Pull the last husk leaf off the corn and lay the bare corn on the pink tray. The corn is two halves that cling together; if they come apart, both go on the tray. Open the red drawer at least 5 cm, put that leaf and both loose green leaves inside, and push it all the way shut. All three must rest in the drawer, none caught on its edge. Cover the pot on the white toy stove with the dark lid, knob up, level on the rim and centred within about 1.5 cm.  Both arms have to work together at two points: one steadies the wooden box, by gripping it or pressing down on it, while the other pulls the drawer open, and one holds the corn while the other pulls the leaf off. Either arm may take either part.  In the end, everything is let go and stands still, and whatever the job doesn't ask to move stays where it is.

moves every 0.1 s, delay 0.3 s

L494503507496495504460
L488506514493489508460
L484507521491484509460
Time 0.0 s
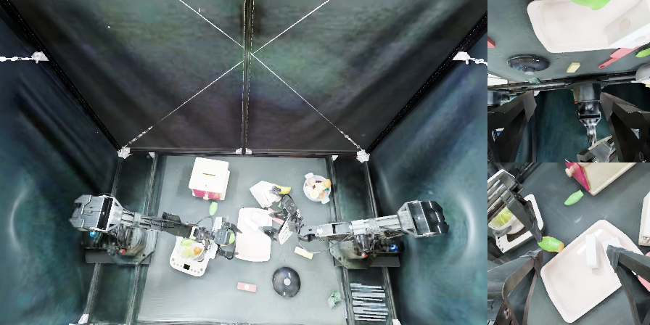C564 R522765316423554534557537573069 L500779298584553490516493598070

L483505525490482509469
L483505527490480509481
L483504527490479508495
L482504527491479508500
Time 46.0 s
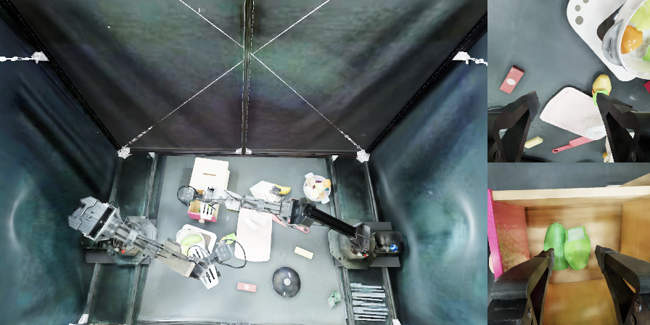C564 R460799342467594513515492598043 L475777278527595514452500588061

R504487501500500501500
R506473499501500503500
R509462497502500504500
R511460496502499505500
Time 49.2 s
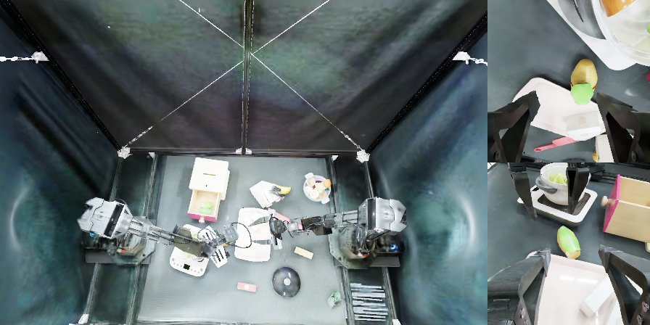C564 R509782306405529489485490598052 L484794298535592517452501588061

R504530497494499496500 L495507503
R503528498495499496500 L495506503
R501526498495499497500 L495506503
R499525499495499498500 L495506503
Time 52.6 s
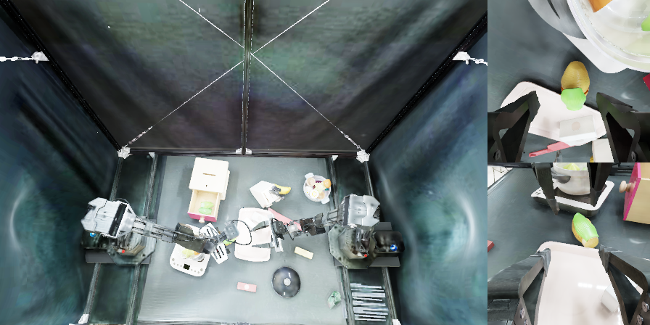C564 R510791304405525481481500598052 L483797302534592518453500588061

L501513501
L501510501
L501509502
L501509501
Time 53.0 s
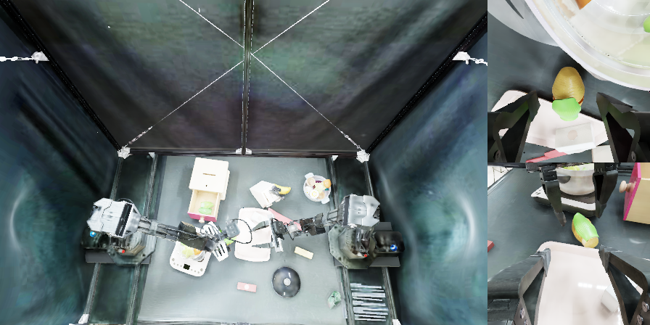C564 R510791304405525481481500598052 L484803304534592518454499589061

L501510501
L500510501
L500506501
L499503501
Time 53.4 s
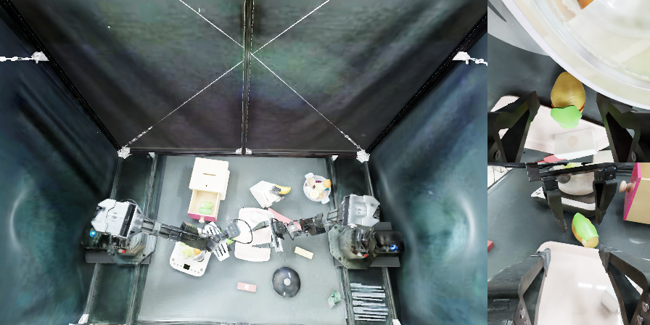C564 R510791304405525481481500598052 L485806304534592519454499589061

hold
hold
hold
L499501499
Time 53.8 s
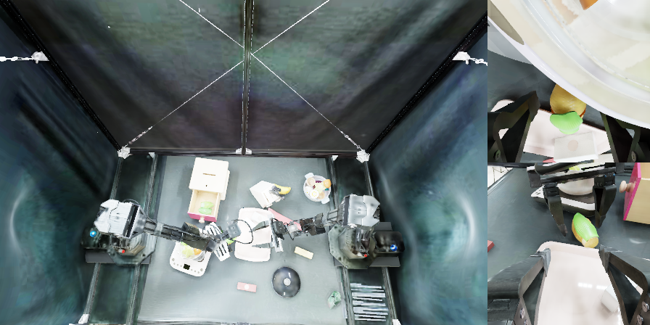C564 R510791304405525481481500598052 L485807305534592519454499589061

L499501500
L498501500
hold
hold
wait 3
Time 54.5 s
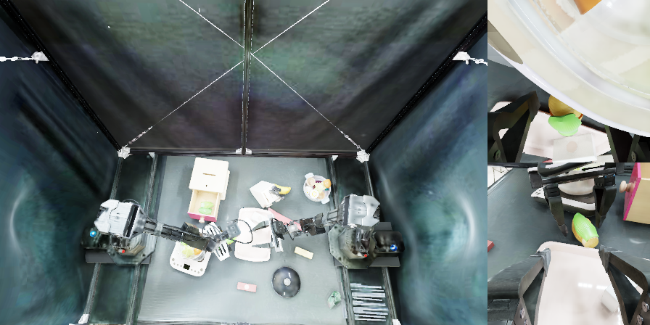C564 R510791304405525482481500598052 L484808305534592519454499589061

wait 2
L500500499499501500460
L500500499499501500460
L501499500500500500460
L501499501500500500465
L501499500500500500466
L501499500500500500466
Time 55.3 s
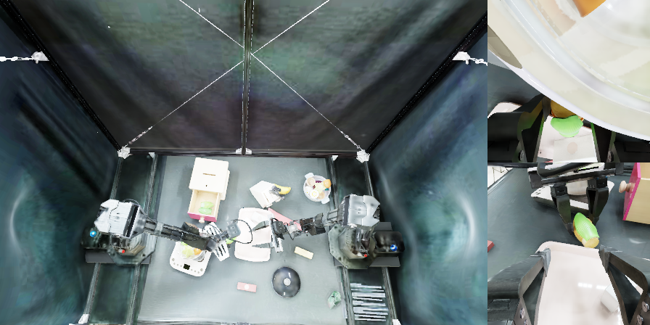C564 R510791304405525482481500598052 L484808305534592518454500589035

L500492500500504500490
L502482500500509499490
L509477498500513498490
L515477496500515498490
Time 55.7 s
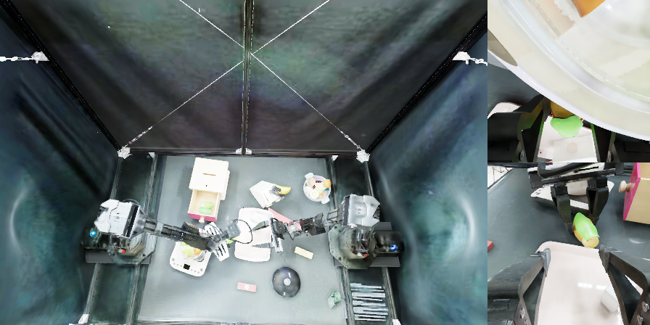C564 R510791304405525482481500598052 L484808305534593518456499590035

L519482495499514499490
L519485493499512498490
L517488495499509498490
L515492495499507499490
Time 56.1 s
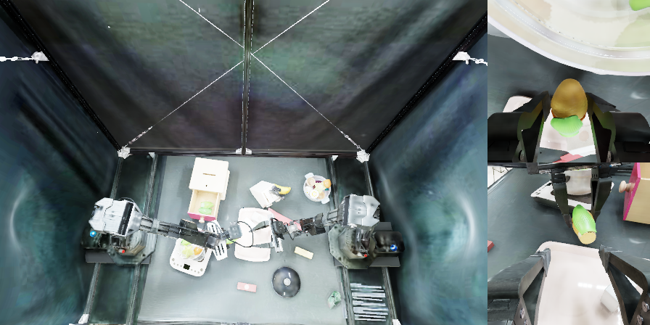C564 R510791304405525482481500598052 L487802303536593511473498596035

L511495497499504499490
L509497498499504500490
L510496498499505499490
L512496497500506499490
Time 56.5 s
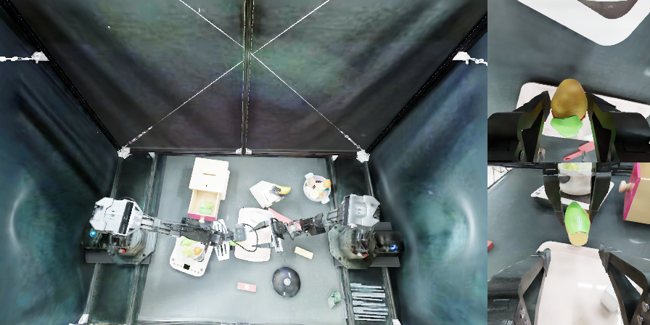C564 R510791304405525482481500598052 L490799302537592507483499598035

L511495497500505499490
L508497497500503499490
L507497498
L505499499
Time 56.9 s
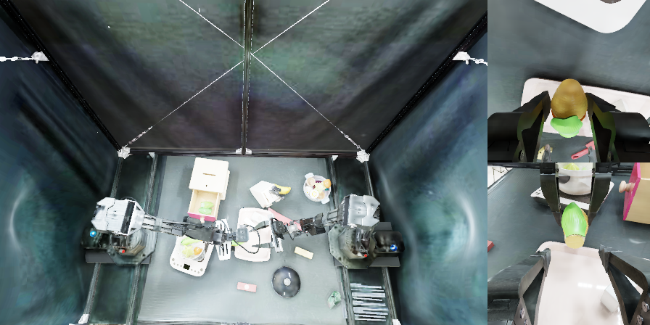C564 R510791304405525482481500598052 L493799301538593505489499599035

L505498499
L505498499
L505498499
L504498498
L504498499
hold
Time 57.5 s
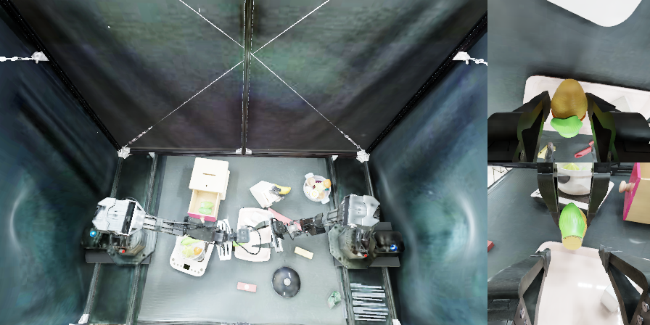C564 R510791304405525482481500598052 L493798301538592504490499599035

hold
hold
hold
R490500496
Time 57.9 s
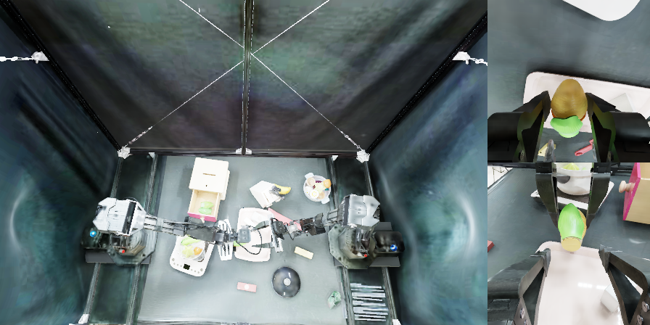C564 R510791304405525482481500598052 L494798301539592504490500599035

R482499495501501500500
R483500494
R483502492
R483503495
R483502495
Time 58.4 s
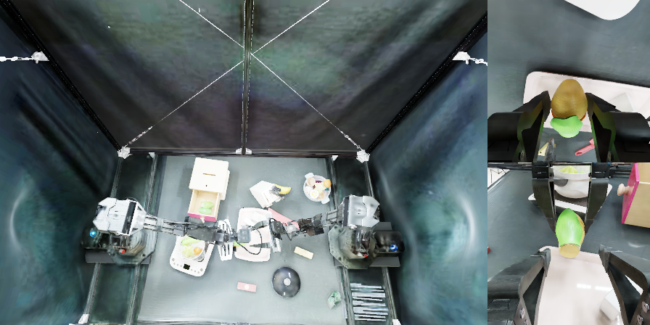C564 R506790303405525483482500598052 L494798301539592504490500600035

R487503495
R488503496
R489504496
R489504496
